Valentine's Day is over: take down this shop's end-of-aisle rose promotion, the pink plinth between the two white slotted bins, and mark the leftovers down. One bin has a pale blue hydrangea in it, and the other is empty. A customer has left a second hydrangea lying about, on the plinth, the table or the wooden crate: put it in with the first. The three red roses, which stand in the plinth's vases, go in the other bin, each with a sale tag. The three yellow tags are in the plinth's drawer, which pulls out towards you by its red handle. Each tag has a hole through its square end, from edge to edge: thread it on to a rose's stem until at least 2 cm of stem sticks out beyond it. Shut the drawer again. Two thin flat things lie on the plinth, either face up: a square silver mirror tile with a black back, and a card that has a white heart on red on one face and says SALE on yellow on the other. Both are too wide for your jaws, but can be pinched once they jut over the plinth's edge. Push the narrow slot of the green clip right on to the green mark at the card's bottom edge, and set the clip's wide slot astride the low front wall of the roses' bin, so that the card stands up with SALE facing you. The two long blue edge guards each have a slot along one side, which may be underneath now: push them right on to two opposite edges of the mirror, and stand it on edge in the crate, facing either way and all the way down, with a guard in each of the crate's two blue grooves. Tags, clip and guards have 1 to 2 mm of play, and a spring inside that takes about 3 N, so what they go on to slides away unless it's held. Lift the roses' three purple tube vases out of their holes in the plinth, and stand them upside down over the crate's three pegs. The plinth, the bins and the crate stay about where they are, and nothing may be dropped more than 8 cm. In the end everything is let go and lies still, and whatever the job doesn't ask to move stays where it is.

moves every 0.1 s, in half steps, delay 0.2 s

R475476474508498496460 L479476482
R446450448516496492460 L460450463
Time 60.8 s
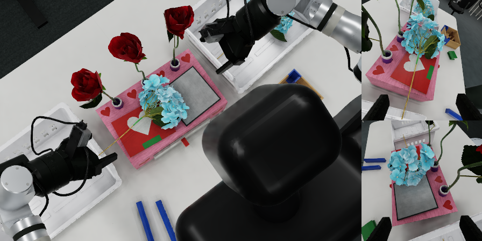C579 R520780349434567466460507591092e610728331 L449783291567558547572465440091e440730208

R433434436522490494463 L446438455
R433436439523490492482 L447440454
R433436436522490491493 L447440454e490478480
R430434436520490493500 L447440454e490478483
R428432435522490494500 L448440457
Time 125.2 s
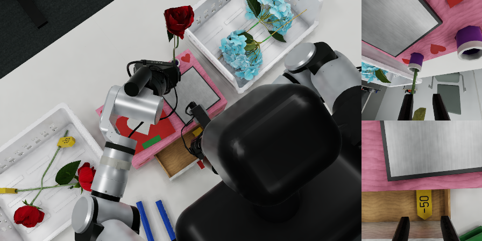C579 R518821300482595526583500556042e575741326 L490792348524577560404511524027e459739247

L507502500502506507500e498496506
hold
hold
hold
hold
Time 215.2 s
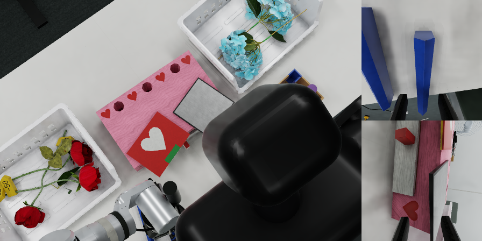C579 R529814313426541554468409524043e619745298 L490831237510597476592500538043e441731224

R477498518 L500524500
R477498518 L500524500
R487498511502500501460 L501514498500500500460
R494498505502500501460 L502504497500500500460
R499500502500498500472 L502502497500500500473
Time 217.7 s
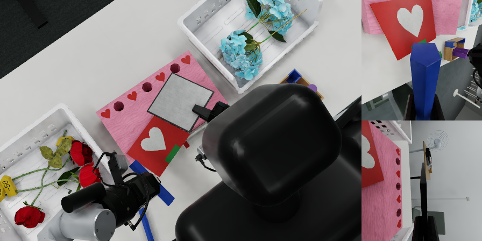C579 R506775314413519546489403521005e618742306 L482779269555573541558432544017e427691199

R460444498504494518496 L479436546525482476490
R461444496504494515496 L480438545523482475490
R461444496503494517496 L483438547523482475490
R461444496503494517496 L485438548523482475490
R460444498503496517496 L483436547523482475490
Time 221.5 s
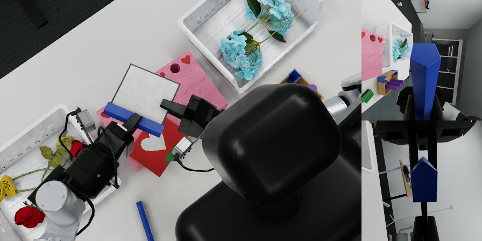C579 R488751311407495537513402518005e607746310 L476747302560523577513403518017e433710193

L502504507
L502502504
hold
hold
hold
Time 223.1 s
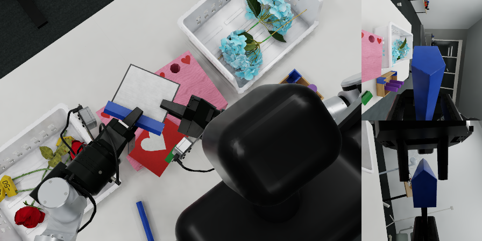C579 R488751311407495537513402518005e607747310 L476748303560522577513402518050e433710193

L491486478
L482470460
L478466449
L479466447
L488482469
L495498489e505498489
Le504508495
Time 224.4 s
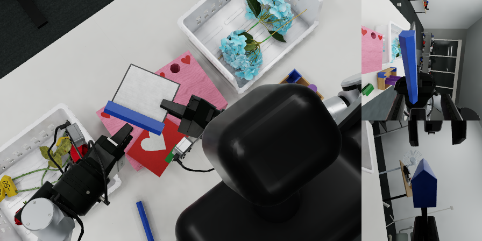C579 R488751312408495538507400504005e606746311 L472740293560522577513402518050e435702184

R499498502594504463496
R499500502594504463496
R499500502594504463496
R499498502594506463496
R499498502594506463496
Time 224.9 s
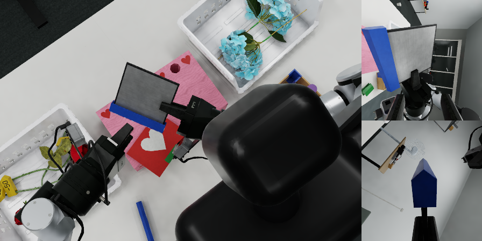C579 R488751311407495537473439425005e604745315 L472740293560522577513402518050e435703184

R500500500593504461496
R500500503593504461496
R499498502593504464496
R499498502593506464496
R500500500594506463496
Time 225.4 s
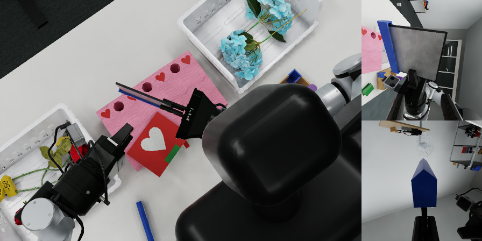C579 R488751311407495537463532413005e602742320 L472740293560522577513402518050e435703184

R500500500593506461496
R499498502593504461496
R499498502593504461496
R499498502553498479496
R500498500511490495496
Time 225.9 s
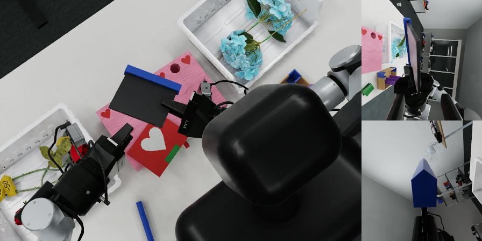C579 R488751311407495538486597478005e600740324 L472740293560522577513402518050e435703184

R500500500501494498496
hold
hold
hold
hold
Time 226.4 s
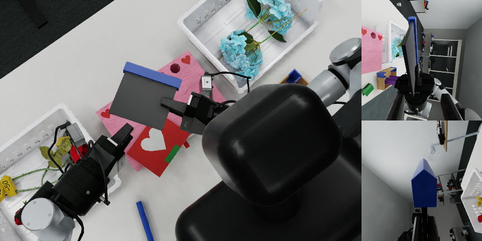C579 R488751311406495534489598482005e600738327 L472740293560522577513402518050e435703184

L503502500e500500500
L506506495499504502500e500502500
L513514489496506502500e502506501
L518522486496508502500e502510501
L524530481495512504500e503512502
L531538475494516505500e502516504
L534544470492518507500e503518502
L536552464488518506500e505520504
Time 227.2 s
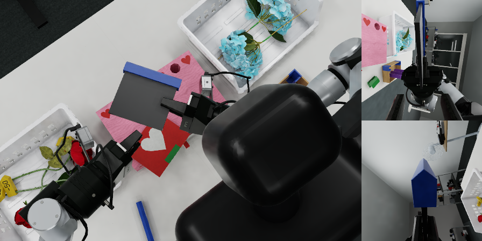C579 R488751311406495534489598482005e600738327 L478747288567527569518404520050e435705184

L537558460487520508500e505522504
L539562454486522509500e506524505
L538568451485524511500e506526505
L536574444483524513500e507526508
L533578442481524513500e508526506
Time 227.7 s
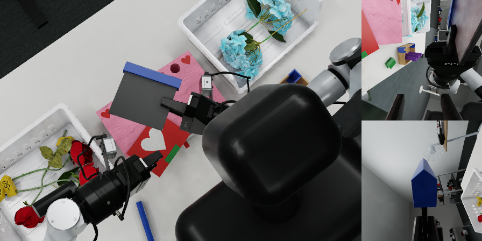C579 R488751311406495534489598482005e600738327 L488762276576541550531409527050e437711185

L528580438478524516500e508528509
L523582438479524519500e510530510
L517582436477524521500e510530510
L510582435476522522500e510530510
L502580437477522525500e512528511
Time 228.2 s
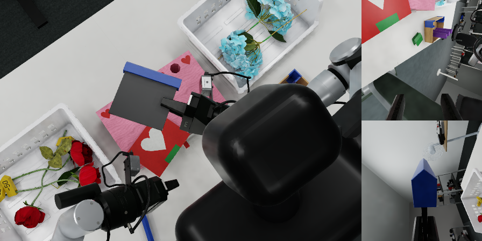C579 R488751311406495534489598482005e600738327 L494784259575562523553423535050e439718187

L495578439477520528500e512528511
L489572445479518529500e512526511
L482568450480516530500e511526513
L478562456482514531500e512526514
L474556461483514530500e512524514
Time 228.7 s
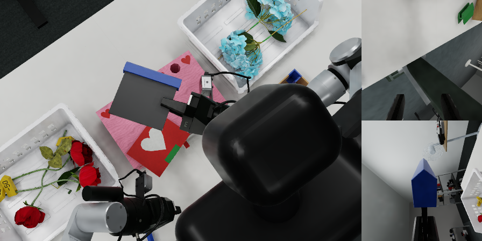C579 R488751311406495534489598482005e600738327 L491804244557582496577448538050e442725190

L470550466486512529500e511522513
L467544474488510531500e512520511
L467538478489508529500e512520511
L469532485493506527500e510516510
L472526487494506525500e508514509
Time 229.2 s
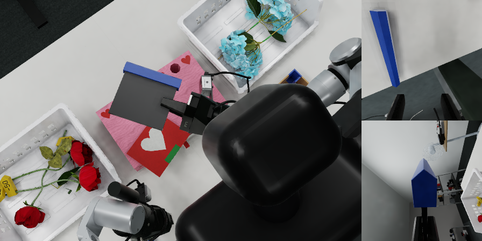C579 R488751311406495534489598482005e600738327 L482817235530593480591478534050e445730192

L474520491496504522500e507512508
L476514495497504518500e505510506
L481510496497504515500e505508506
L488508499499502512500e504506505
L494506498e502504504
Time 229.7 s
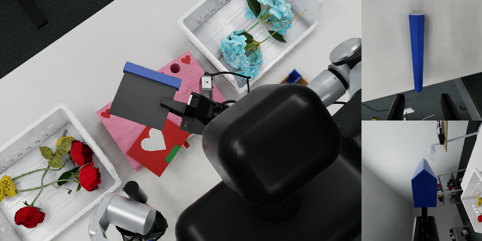C579 R488751311406495534489598482005e600738327 L475821233511596476595497532050e447733194

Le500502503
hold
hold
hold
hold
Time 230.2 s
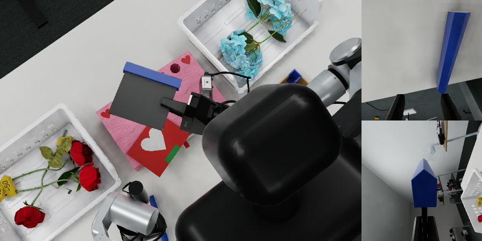C579 R488751311406495534489598482005e600738327 L475822233508597476595500531050e447734194

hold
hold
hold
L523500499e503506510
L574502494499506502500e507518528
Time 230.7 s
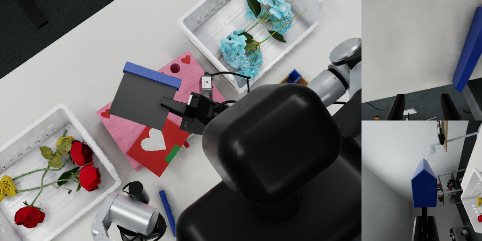C579 R488751311406495534489598482005e600738327 L475822233508597476595500531050e448734196

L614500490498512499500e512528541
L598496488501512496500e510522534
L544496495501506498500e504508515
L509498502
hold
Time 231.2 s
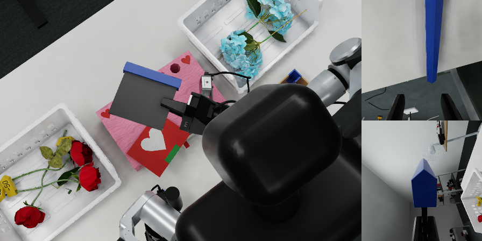C579 R488751311406495534489598482005e600738327 L492822231507597475597500526050e449738200

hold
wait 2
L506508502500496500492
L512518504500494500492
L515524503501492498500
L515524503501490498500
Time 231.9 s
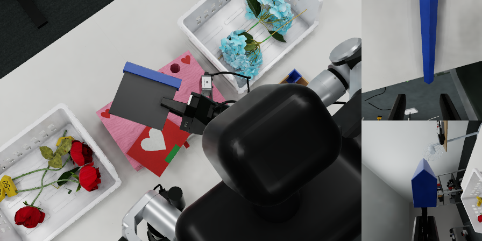C579 R488751311406495534489598482005e600738327 L493824232507597475596501528043e450739201

L507522508500494500500
L501522516
L496520522
L495518521
L493518522
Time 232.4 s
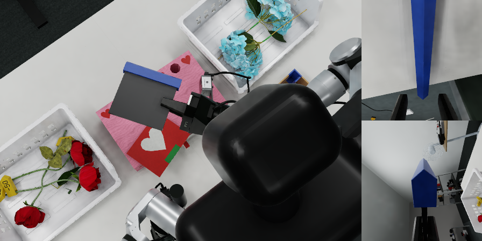C579 R488751311406495534489598482005e600738327 L495830234508597476595500532042e453742203

L493518522
L493516522
L493516522
L493518522
L493518522
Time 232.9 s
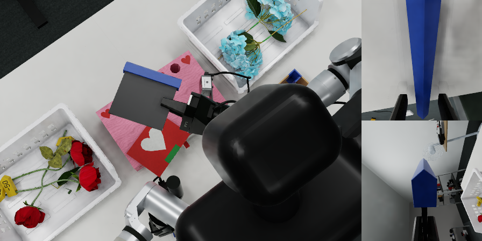C579 R488751311406495534489598482005e600738327 L493834239508597476595500532042e454744207

L498510513500498500460
L500502507500498500460
L500500503500500500473
L499500502500500500484
L500500500500500500484
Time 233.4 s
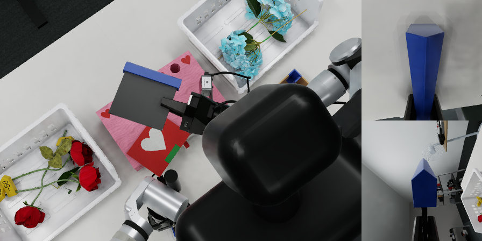C579 R488751311406495534489598482005e600738327 L492836242508597476595500532017e455744208

L498500499500500500484
L509472467
L520442435
L519418440
L511406461
L498412503509494492490
L491424526517488483490
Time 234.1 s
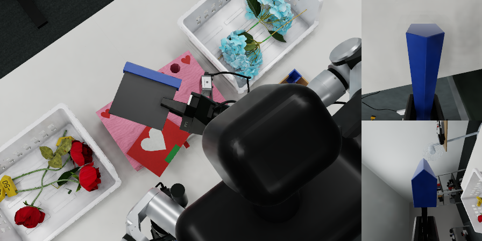C579 R488751311406495534489598482005e600738327 L496821232508597476595500532017e450738201

L481434543521484481490
L480438545521484481490
L477440548524484481490
L479440546523484479490
L477442545523482479490
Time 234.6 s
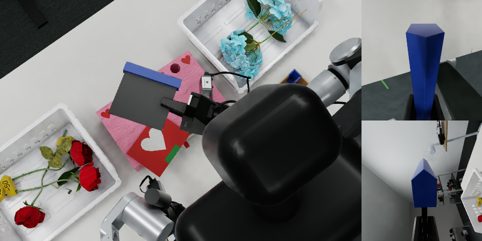C579 R488751311406495534489598482005e600738327 L493803243528596497588476542017e441725194

L477440545524482481490
L476440542521482481490
L478440543521484481490
L479442546524484481490
L479442546523482479490
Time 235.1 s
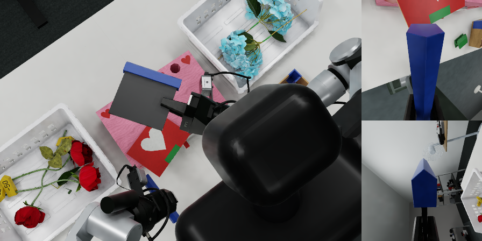C579 R488751311406495534489598482005e600738327 L489787256545586522573450547017e435709187

L475444544520482480490
L475442544521482481490
L477442545521482481490
L477444545521482481490
L479444546523482479490
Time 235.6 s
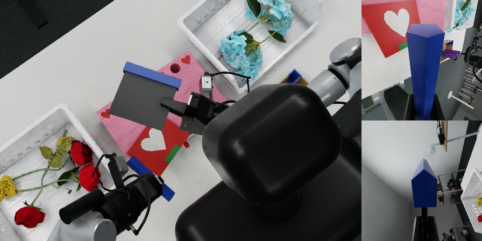C579 R488751311406495534489598482005e600738327 L484771269556568547553427543017e434699183

L480442547521482478490
L480442547522480477490
L480440547524482478490
L481440546522482477490
L482438549524482478490
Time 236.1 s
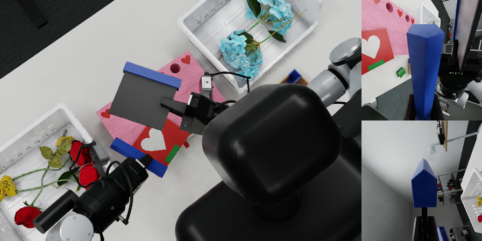C579 R488751311406495534489598482005e600738327 L479755281558545568531411532017e439704178

L482440549524482478490
L482438549524482478490
L489462529514490488490
L495488511505496496490
hold
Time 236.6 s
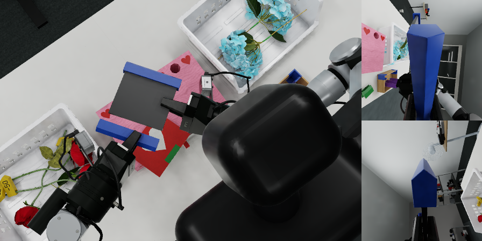C579 R488751311406495534489598482005e600738327 L476741292554521582511402518017e445715177

hold
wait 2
L502504504
L504510505
L506516505499502502490
L506516505
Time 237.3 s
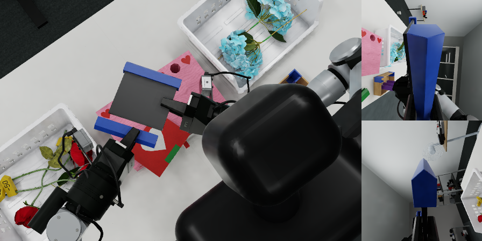C579 R488751311406495534489598482005e600738327 L476742293553520582511402517017e445717177

L508514506
L508516506
L506516505499502502490
L506516505
L507510508
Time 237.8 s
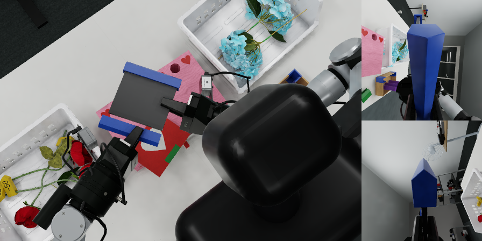C579 R488751311406495534489598482005e600738327 L477746294554522581512402518017e445719179

L506506509
L505502511
L505504511
L506504509
L504502508
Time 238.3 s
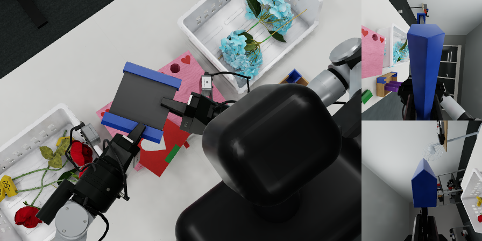C579 R488751311406495534489598482005e600738327 L478747296554522581512402518017e444721181

L504502508
L504502508
L504502508
L504502508
L504502508
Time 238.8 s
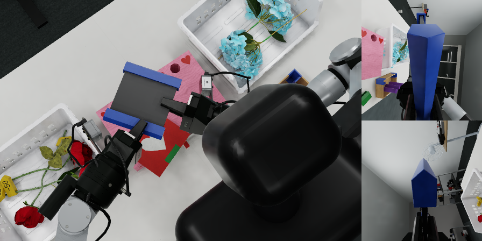C579 R488751311406495534489598482005e600738327 L479748299554522581512402518017e443722184

L504502508
L502502507
L502502507
L504502508
L504502508
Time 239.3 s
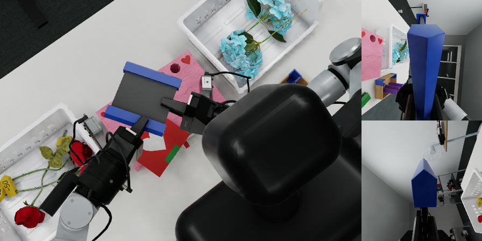C579 R488751311406495534489598482005e600738327 L480748300554522581512402518017e443722185

L504500508
L504500505
R500498497
R499498494
R499498494
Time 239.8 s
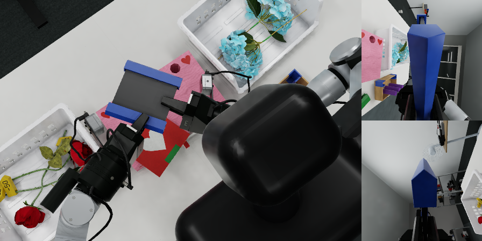C579 R488751312406495535489598483005e600738327 L480748302554522581512402518017e442723187

R499498494
R499498494
R499498494
R499498494
R499498494 L503500500500500500540
R499498494 L503500500500500500540
L503500500500502500537
L501500498500500500517
L500502500500500500505
hold
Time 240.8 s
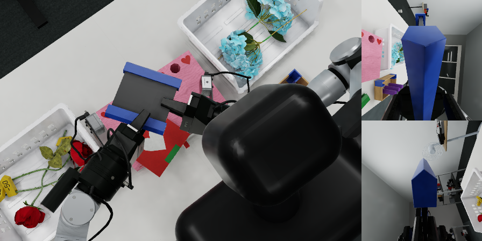C579 R488751311406496534489598482005e600738327 L480748302554522581512402518061e442723187

hold
hold
L485478474497504498500
L472456447494508498500
L459456458488518496500
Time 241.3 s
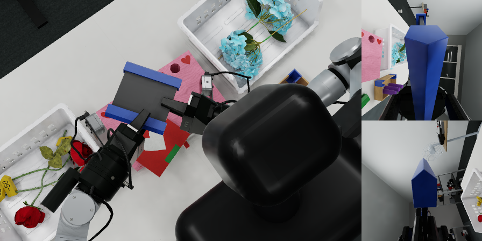C579 R488751311406495534489598482005e600738327 L480746300556522580511402519062e441721187

L457466478482526491500
L449464492482526491500
L450462493483528493500
L452464495484528491500
L453462493483528490500
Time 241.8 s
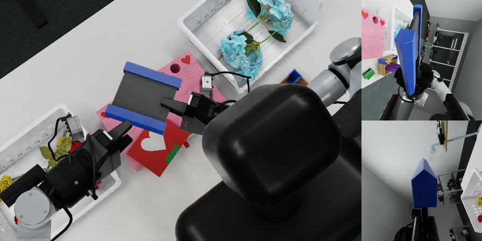C579 R488751311406495534489598482005e600738327 L469737292574528561509406532062e435713190

L471476499489516495500
L490488507
hold
hold
hold
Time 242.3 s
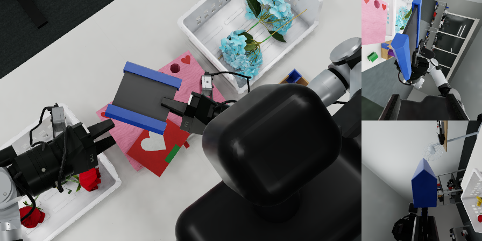C579 R488751311406495534489598482005e600738327 L463732291582529549510408538062e431710199

Re502498501
R498498499506496499496e503496502
R498496496511492498496e509494504
R499494494515490496496e514490505
R502496494521488495496e518488506
R503494490526484495496e522484507
R505498489530482492496e526480509
